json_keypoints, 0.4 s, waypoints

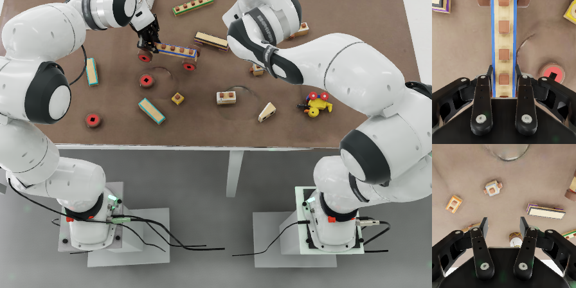R 458 -127 193, 22 -5 -97, 18 98 -1, 55. L 501 192 86, -6 -24 -97, -98 21 1, 32. Camera -275 -21 1153, 36 0 -93, 1 -100 0
{"right": {"points": [431.2, -120.6, 309.4, 450.9, -163.6, 192.8, 464.7, -89.5, 192.2]}, "left": {"points": [508.0, 220.8, 202.0, 475.4, 197.2, 86.0, 525.9, 186.3, 85.6]}}

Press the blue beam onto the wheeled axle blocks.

{"right": {"points": [431.3, -120.9, 309.4, 450.9, -163.9, 192.7, 464.7, -89.2, 192.2]}, "left": {"points": [503.6, 208.8, 182.5, 486.7, 182.4, 66.2, 506.3, 178.7, 65.9]}}
